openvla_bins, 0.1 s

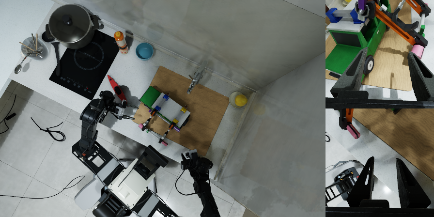R 125 252 1294, -31 -48 82, 95 -18 25, 30. L -159 23 1336, 93 25 25, -28 95 11, 57. Camera 1458, 1 -16 -99

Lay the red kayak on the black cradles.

134 131 123 128 134 139 84 128 123 127 123 125 116 158
